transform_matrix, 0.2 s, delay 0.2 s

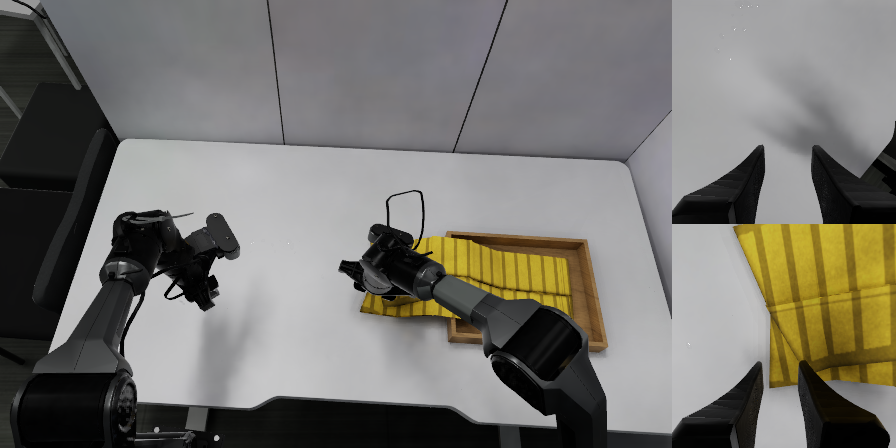R 327 -3 59, 19 1 -98, -26 -96 -6, 28. L 274 294 148, 9 -14 -99, -82 -57 1, 38. Camera -50 50 960, 49 3 -87, 7 -100 0
right matrix: 0.946 -0.265 0.189 0.327 -0.271 -0.962 0.009 -0.003 0.179 -0.059 -0.982 0.059; gripper: 0.028
left matrix: 0.559 -0.825 0.087 0.274 -0.813 -0.565 -0.138 0.294 0.164 0.006 -0.986 0.148; gripper: 0.038

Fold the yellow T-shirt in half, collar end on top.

right matrix: 0.945 -0.260 0.199 0.326 -0.267 -0.964 0.010 0.005 0.189 -0.062 -0.980 0.050; gripper: 0.029
left matrix: 0.559 -0.825 0.087 0.274 -0.813 -0.565 -0.138 0.294 0.163 0.006 -0.987 0.147; gripper: 0.039
